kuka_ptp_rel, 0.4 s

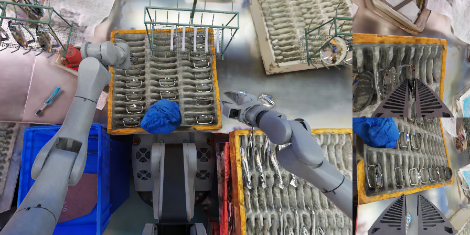R joints -91 -64 -13 -134 -19 -38 38, 439 -227 199, 52 22 -82, 85 -9 52, 30. L joints 45 16 21 -70 -117 -13 61, 666 205 134, 45 -8 -89, 89 2 45, 15. Camera 211 1 951, 19 -2 -98, -1 -100 2

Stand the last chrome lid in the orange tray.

R: GRIP(30.9)
L: PTP_REL {A1 -0.25, A2 -0.05, A3 0.18, A4 0.34, A5 -0.13, A6 -0.07, A7 -0.06}
L: GRIP(8.1)
